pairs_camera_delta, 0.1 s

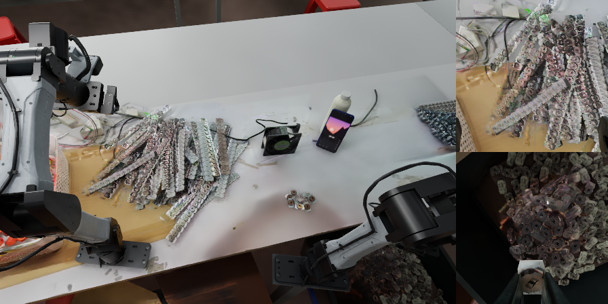R 523 280 839, 0 47 88, 95 27 -14, 16. L -334 -120 704, 2 9 100, 100 9 -3, 98. Camera 842, 3 -57 -82

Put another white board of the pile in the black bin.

R: position x=+41 y=+19 z=+19 rotation rx=+1.6 ry=+9.4 rz=+11.7 grip=-6 | L: position x=+0 y=+0 z=+0
